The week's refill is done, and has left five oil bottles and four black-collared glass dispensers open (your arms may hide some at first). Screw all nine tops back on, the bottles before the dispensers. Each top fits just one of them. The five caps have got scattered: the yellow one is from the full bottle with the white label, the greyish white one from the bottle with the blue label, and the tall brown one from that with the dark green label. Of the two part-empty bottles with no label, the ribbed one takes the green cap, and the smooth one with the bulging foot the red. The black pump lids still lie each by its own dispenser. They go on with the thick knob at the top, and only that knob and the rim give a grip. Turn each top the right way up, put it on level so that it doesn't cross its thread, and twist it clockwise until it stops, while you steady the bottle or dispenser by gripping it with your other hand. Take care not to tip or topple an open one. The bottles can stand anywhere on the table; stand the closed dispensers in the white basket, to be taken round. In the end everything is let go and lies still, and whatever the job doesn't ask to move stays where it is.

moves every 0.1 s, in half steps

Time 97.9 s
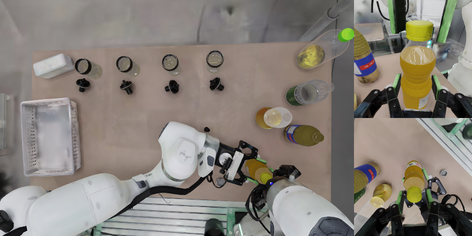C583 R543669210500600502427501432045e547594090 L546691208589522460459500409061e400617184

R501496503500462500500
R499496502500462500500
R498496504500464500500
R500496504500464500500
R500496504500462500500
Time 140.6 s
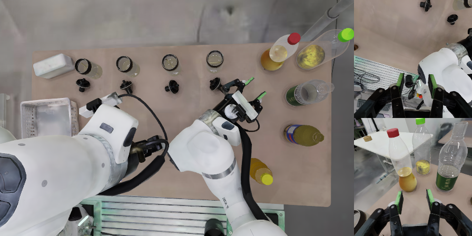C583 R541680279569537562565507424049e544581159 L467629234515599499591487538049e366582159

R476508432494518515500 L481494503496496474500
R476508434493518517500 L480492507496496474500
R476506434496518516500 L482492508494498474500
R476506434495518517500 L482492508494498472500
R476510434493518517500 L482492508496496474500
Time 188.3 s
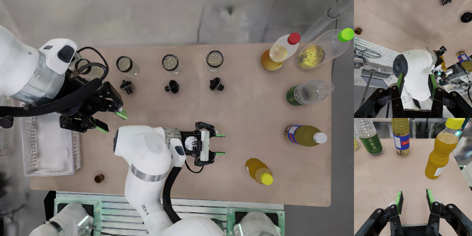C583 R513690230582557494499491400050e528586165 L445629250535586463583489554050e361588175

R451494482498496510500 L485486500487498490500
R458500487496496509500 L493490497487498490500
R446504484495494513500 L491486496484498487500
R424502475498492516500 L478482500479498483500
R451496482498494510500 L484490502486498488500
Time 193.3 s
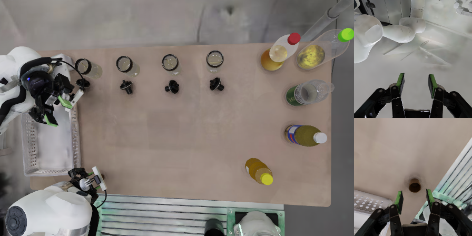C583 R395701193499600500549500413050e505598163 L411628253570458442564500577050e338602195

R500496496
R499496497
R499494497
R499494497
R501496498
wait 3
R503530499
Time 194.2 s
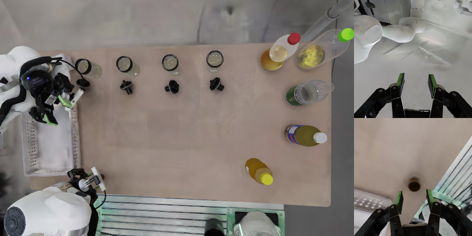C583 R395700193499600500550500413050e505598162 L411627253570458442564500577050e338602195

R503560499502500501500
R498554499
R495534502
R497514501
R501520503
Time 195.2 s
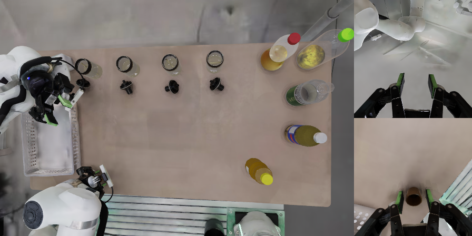C583 R396712192499600500549501413043e502600164 L411627253570458442564500577050e338602195

R499502502500500500460
R499500502500500500462
R500500500500500500468
R500500500500500500468
R500500500500500500468
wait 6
R500492500
R500484500
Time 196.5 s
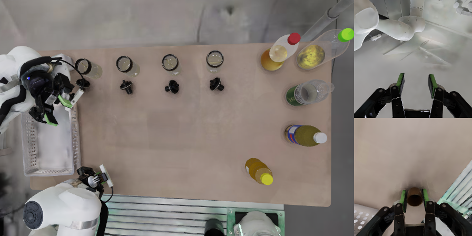C583 R395712193499600500549501413033e503600163 L411627253570458442564500577050e338602195

R500462500
R503446499
R510428513507498505490
R517422527512494512490
R528418546523492518490
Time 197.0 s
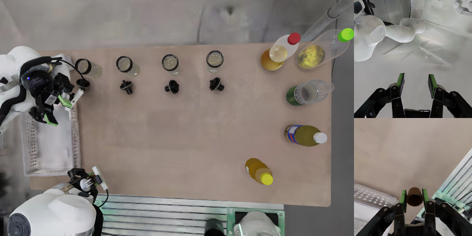C583 R397696197493599507551510415033e510594160 L411627253570458442564500577050e338602195

R532416554526490522490
R532416559528490522490
R532416559527490524490
R531416561529490525490
R533416557528490522490
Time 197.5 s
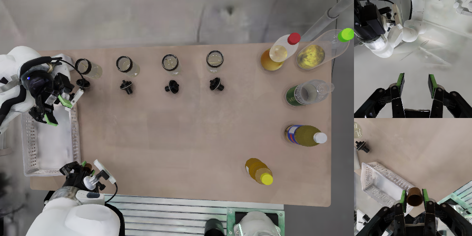C583 R402675211473592528553538424033e526583153 L411627253570458442564500577050e338602195

R534416558528490522490
R530414558528490522490
R532416559529490525490
R532416559528490522490
R532414559528490522490
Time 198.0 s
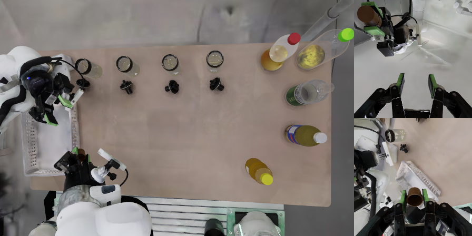C583 R410650229450573547547568445033e541579146 L411627253570458442564500577050e338602195

R532414559528490522490
R528414557529490525490
R530416558527490524490
R530414558527490524490
R531412556528490522490
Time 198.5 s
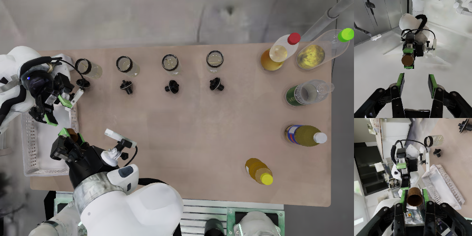C583 R417629243434549556536587466033e547578145 L411627253570458442564500577050e338602195

R519452532516494513490
R507490509
R495506491
hold
R504498502
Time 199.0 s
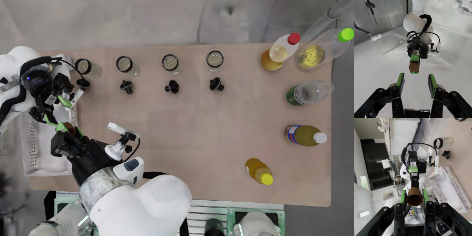C583 R419623247430541558531591473033e548578146 L411627253570458442564500577050e338602195

hold
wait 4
L517488479
L537476459499500502500
L544470451
L534478464
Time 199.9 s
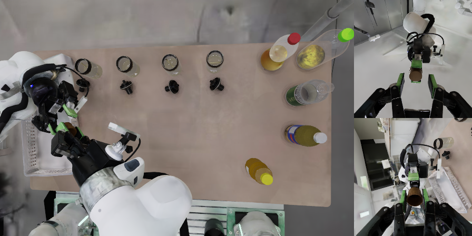C583 R419623247430542558531591473033e548578145 L418623246570459442564501577050e341597190

L523486477
L518492484
L517492485
L505496493
hold
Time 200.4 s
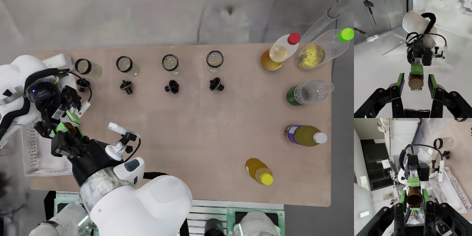C583 R419623247430542558531591473033e548578145 L421621243570458442564501577050e343594187

L498500499500500500460
L500500500500500500460
L501500498500500500460
L501500498500500500462
L501500498500500500468
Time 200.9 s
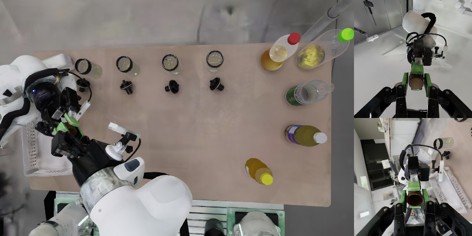C583 R419623247430542558531591473033e548578145 L421621243570458442564501577033e343594187

L500500500500500500468
L500500500500500500468
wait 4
R498500499500500500515
R498500499500500500515
R500500500500500500515
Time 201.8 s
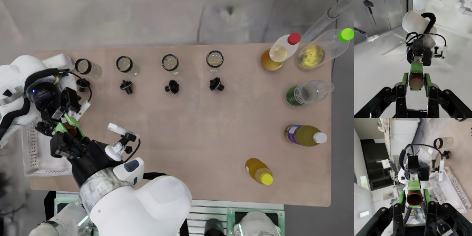C583 R419623246430542558531591473042e548578145 L421621243570458442564501577033e343594187

R501500503500502500510
R503500503
R500498500
R500500500
hold
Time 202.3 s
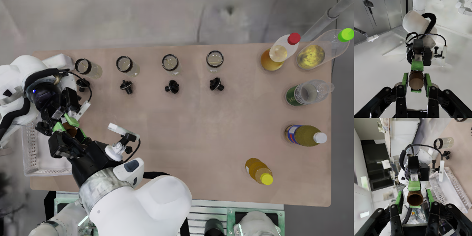C583 R419623247430541558531591473048e548578145 L421621243570458442564501577033e343594187

hold
hold
hold
hold
R528510496499504493535 L485516520505500504490
R557520493495506487535 L472530542507500509490
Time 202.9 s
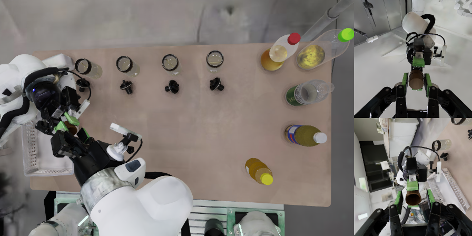C583 R422624247432544559534590471054e548578144 L420623246571461442564501577033e342595188

R556516491494506489532 L470530542506502507490
R538530503493506486524 L486514518
R528552522494510482516 L502500496
R534560532492512482508 L502498496
R525534519496508490500
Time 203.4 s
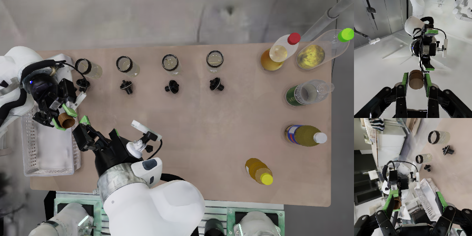C583 R433635250444556561543583463083e553578142 L417625249571463440564501577033e341598192

R524536514495506487500
R530546521492508482500
R540558530491512479500
R520532519496508488500
R527530518495508487500
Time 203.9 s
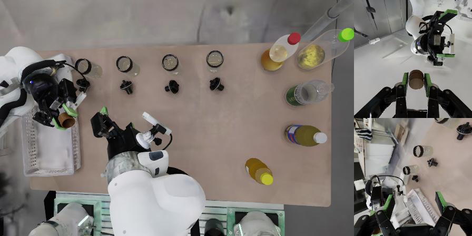C583 R441645255458566561551574455083e551578144 L417625249571463441564501577033e341598192

R541536521492512482500
R551542528492514477500
R549532527494514478500
R557526524494514478500
R554518522495514481500
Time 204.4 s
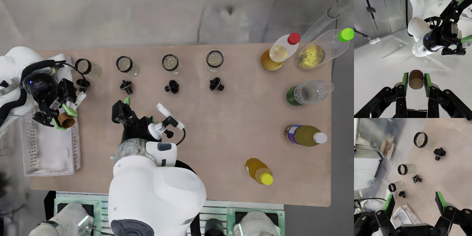C583 R455654261479577561557560444083e550578145 L417625249571463441564501577033e341599192

R557512519495512481500
R563508520494514478500
R561502519494514478500
R560500516496514479500
R562502517496514479500
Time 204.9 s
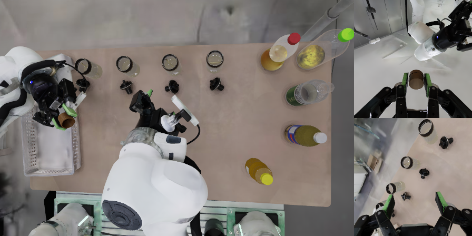C583 R471656266502581558560545434083e550578145 L417625249571463441564501577033e341599192

R564500518496514479500
R563496515496514479500
R566498512497514477500
R566500512498514478500
R566500512498514478500
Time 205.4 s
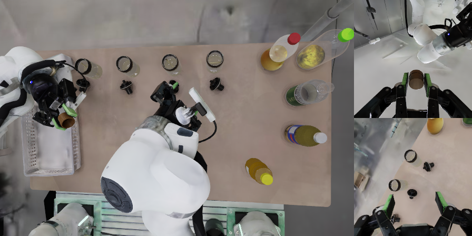C583 R489656269526580554559531425083e549578146 L417625249571463441564501577033e341599192

R567500511498516478500
R568498509500516480500
R568498509500514480500
R571500506500514478500
R569500505500514478500
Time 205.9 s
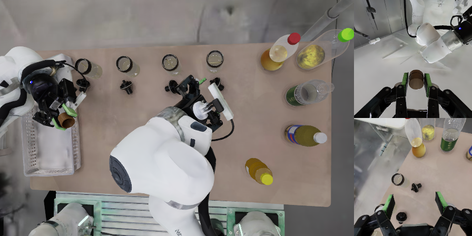C583 R508656271548574548553520417083e548578148 L417625249571463441564501577033e341599192

R567504506500514478500
R569508505501514477500
R568510504501514477500
R565516501500514478500
R567520500502514479500
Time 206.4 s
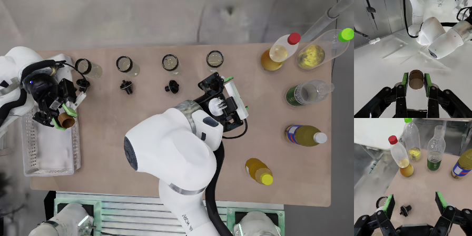C583 R526658271567562540544510411083e546579152 L417625249571463441564501577033e341599192

R565522501503514477500
R561528499503514477500
R559530499503514477500
R561532499503512477500
R562536498503512477500
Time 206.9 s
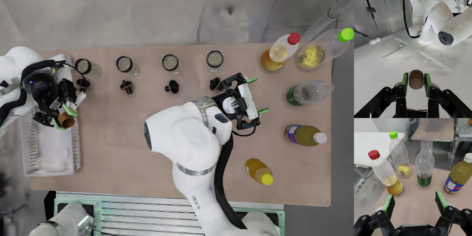C583 R543666270583545532534504406083e542581158 L417625249571463441564501577033e341599192

R558538496505512478500
R553536498504512480500
R533524499503506488500
R526516500502506490500
R525514497502506490500
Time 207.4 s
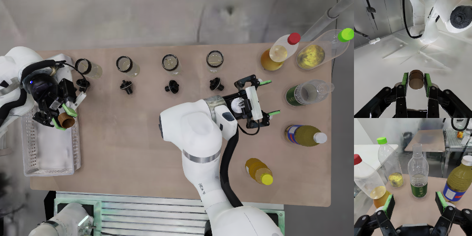C583 R554672269591533526527502404083e538583165 L417625249571463441564501577033e341599192

R529522499501506487500
R521518502501504492500
R515508500502504494500
R513506499502502496500
R513510501500502494500
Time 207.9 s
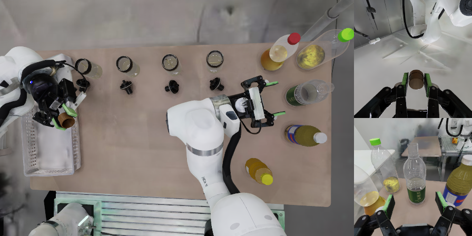C583 R559676269594526523523501403083e536585169 L417625249571463441564501577033e341599192

R513510499500502494500e504506517
R513508501502504494500e503506519
R513506501
R504504502
hold
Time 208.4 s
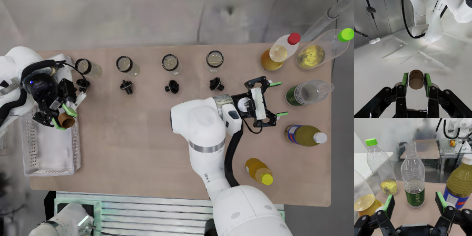C583 R561678269595523521521501402083e537586172 L417625249571463441564501577033e341599192

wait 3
R527506507499500497500
R557512513
R573516517
R563510515
R550502510
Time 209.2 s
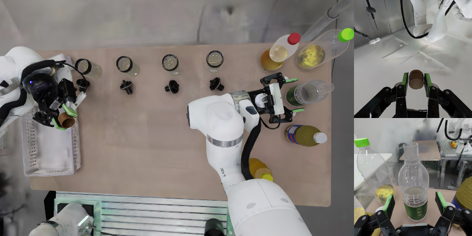C583 R575680272595522521521500402083e539587174 L417625249571463441564501577033e341599192

R548500509
R552500511
R537498509
R526498504
R508498501
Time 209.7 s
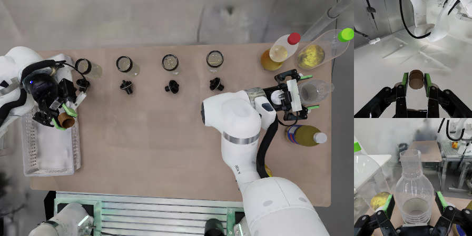C583 R584680274595522521521501402083e542586174 L417625249571463441564501577033e341599192

hold
R500500500499498502460
R500498500500498500460
R501498498498500499460
R501500498498500499460
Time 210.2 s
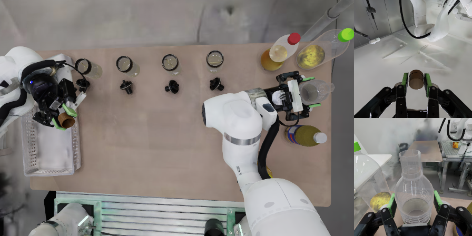C583 R584680274595522521522500402071e542586173 L417625249571463441564501577033e341598192

R500500500500500500460
R499500502500500500460
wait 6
R491486496 L521506496512500512490
R483474495 L544510494523500523490
R457468489 L558510492528500531490
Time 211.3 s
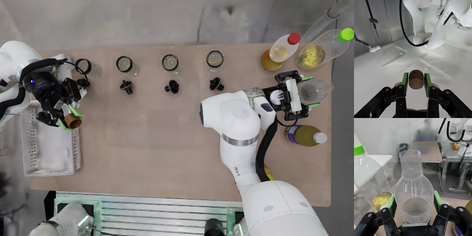C583 R582677273595522521522500402071e542585172 L423627249574477437565499576033e343597190

R439474485 L554510490525500528490
R453488487 L528514496515500517490
R455490488 L525510497513500516490
R451492488 L532514496518500520490
R446490488 L535508493518500518490
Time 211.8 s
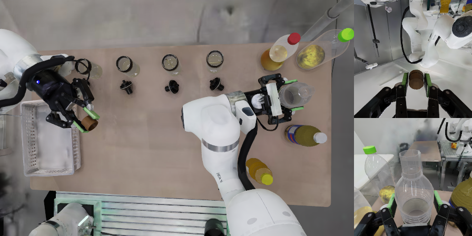C583 R568674270595523522522500403071e540585170 L432629247576502435565498576033e347593186

R444492483500498500490 L538504492516500520490
R448494485500494500490 L534516497517498522490
R450494486500492500490 L531510498516500518490
R446492478500488500490 L534504492516500518490
R448496478502484501490 L532512496516500520490
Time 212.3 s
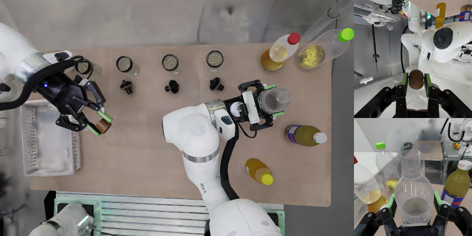C583 R556673267594523527527500404071e537584167 L439631246574521436566498575033e351590182

R446496480502482501490 L532510496518500520490
R443496476501478498490 L535504493518500520490
R444498479500474500490 L532512496518500520490
R446498478502474501490 L532510496516500518490
R448496474502476501490 L536508496516500520490
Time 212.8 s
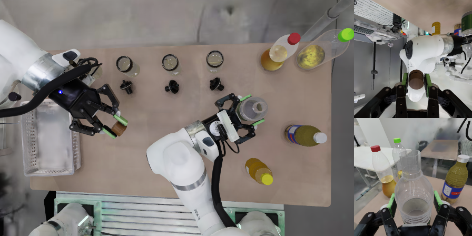C583 R539672261585523547548500412071e539581158 L448634245567545441567498574033e356588177

R444500479500472500490 L534510497519498521490
R446502478500474500490 L533508494518500518490
R448496474502474501490 L534508492516500520490
R444498479502472501490 L531512498518500520490
R444500479500474500490 L533508499516500518490
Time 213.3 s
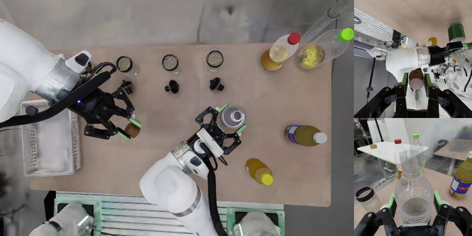C583 R523672256572523566568500426071e541579150 L457637244557565450568498574033e360587174

R448500474501476498490 L535506495516500520490
R442500478500474500490 L531510498518498520490
R446500478502474501490 L533508499518498518490
R447496476502474501490 L535508493516500518490
R442498478500472500490 L532510496518500520490
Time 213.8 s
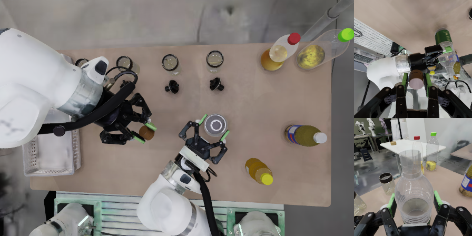C583 R509672250555523580582500443071e544578144 L465639242545580461568498573033e364587172

R445500477500476500490 L533506499516500520490
R447498476500476500490 L536508498518500520490
R440500477500472500490 L532510500519500521490
R446500478500474500490 L534506497516500518490
R458508480502478501490 L540506493518500520490
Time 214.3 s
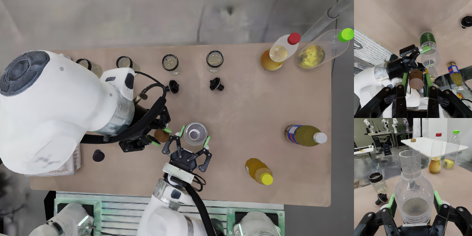C583 R495672245538523590592500462071e546578140 L473640241530591473569498572033e370589173

R459520485502480501490 L539512499522500524490
R472530488502488501490 L550510495527500529490
R492534494 L553508492526500530490
R501526503 L546508498524500530490
R499516502 L544508499522500526490
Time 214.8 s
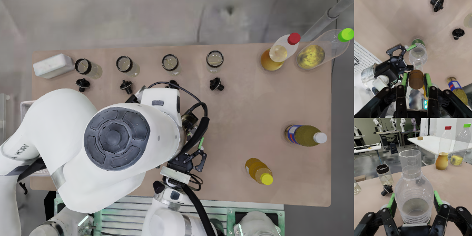C583 R489679243530522593595500469071e542578143 L485644240504600496570500571033e384597176

R499504502 L529504499515498517490
L508510501506498507490
L498518504
L498524499
L502512494
